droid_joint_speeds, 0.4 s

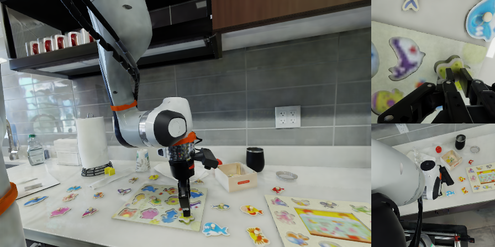R joints -16 6 1 -158 -11 163 -121, 369 -98 33, -3 -5 -100, -90 -44 4, 11. Camera -8 -313 352, 88 46 -11, 46 -89 -7

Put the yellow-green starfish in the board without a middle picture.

[0.00, 0.02, 0.01, 0.03, 0.01, -0.02, 0.00, 0.71]
